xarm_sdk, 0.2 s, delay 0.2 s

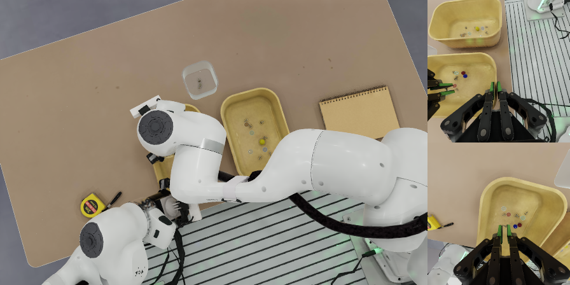R 428 126 62, -1 0 -100, 30 -95 0, 10. L 296 128 63, 8 -58 -81, -99 3 -12, 5. Camera 258 66 1251, 13 -4 -99, -33 -94 0
right.set_servo_cartesian([427.9, 126.2, 62.1, -179.9, 0.4, 17.6])
right.set_gripper_position(109)
left.set_servo_cartesian([296.3, 128.4, 62.6, -171.2, -35.1, -97.0])
left.set_gripper_position(53)

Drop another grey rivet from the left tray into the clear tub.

right.set_servo_cartesian([491.0, 74.7, 100.4, -179.5, 0.8, 11.7])
right.set_gripper_position(0)
left.set_servo_cartesian([296.3, 128.3, 62.7, -171.2, -35.1, -97.0])
left.set_gripper_position(0)
